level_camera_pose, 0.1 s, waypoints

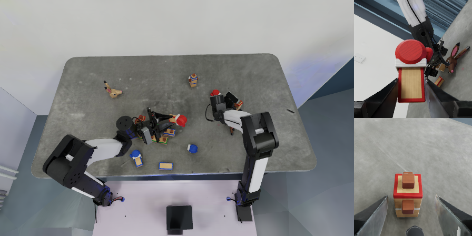R 318 869 543, 67 50 55, 64 -1 -77, 55. L -22 717 379, 95 -3 30, 17 88 -45, 31. Camera 918, 0 88 48, 100 0 0
R579717386567550555564499423055 L495679345595497530517588455031

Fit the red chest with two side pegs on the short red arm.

R580718388565550556565500424055 L495679345595496530518588455000
